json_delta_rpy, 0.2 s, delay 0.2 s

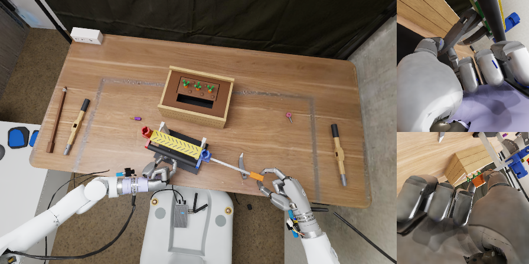R 388 -254 164, 29 80 -52, -93 36 3, 17, tips -60 -147 228, -57 -173 229, -30 -142 132, -10 -145 128, 10 -152 121. L 450 74 78, 93 -36 6, -37 -93 6, 5, tips -50 165 210, -50 180 213, -24 158 120, -4 160 116, 15 166 107. Camera 337 -46 882, 26 2 -96, 8 -100 0

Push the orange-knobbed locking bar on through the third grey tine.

{"right": {"position": {"x": -0.2, "y": 0.3, "z": 0.0}, "grip": 0.00}, "left": {"position": {"x": 1.9, "y": 0.2, "z": -0.1}, "grip": 0.00}}
